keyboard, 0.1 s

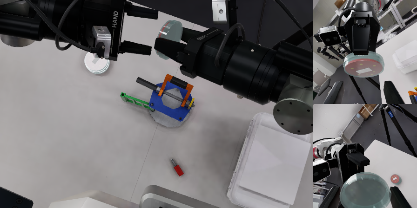R 31 628 212, -83 31 46, 53 70 48, 72. L -15 642 234, 98 9 -15, -17 64 -75, 58. Camera 1067, 0 99 16, 100 0 0

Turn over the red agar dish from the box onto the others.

R> x17 L> a1 z30
